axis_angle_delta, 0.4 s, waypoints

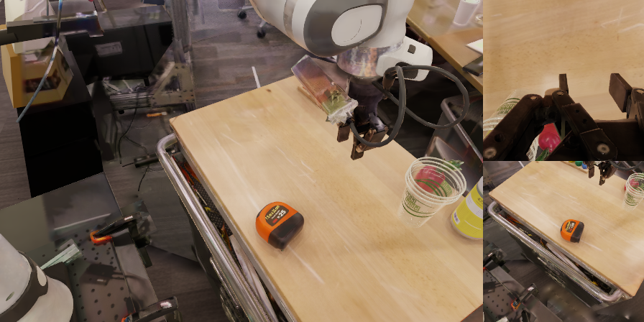R 625 -49 137, 5 -8 -100, 18 98 -7, 47. Camera 234 -357 595, 31 59 -74, 89 -46 0

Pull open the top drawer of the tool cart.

position: -4.9 3.9 -0.6; rotation: -0.72 -0.25 -0.65 2.3; gripper: 0.7
